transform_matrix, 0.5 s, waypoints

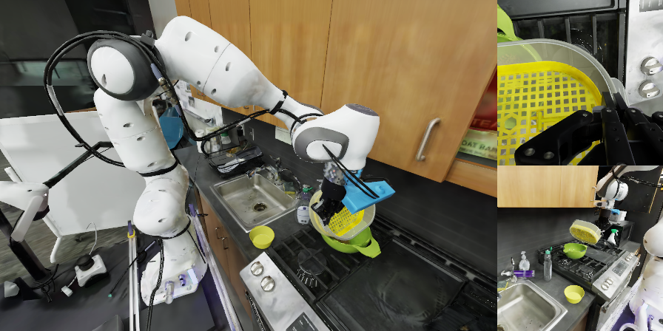R 404 -225 321, -2 12 -99, -100 4 2, 6. Camera 3 -529 763, 40 79 -46, 88 -47 -5
matrix: -0.046 -0.999 -0.019 0.404 -0.992 0.043 0.121 -0.225 -0.120 0.025 -0.993 0.321; gripper: 0.006

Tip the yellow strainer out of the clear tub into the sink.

matrix: -0.006 -0.999 -0.034 0.401 -0.961 -0.004 0.276 -0.146 -0.276 0.034 -0.961 0.339; gripper: 0.000
